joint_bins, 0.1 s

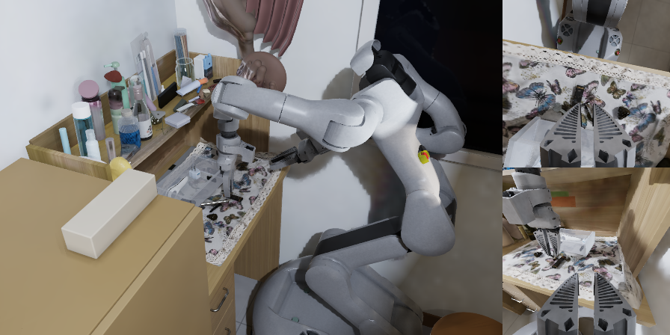R joints -113 3 4 -156 -9 -32 22, 346 -182 91, 82 21 -53, 25 -97 -1, 38. L joints -53 9 129 -84 -10 -13 -58, 463 4 50, 0 6 -100, -16 98 6, 28. Camera -124 1236 1090, 31 -77 -56, -93 -37 0

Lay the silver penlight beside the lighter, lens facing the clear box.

128 128 128 128 128 128 128 82 126 129 130 118 127 149 130 56
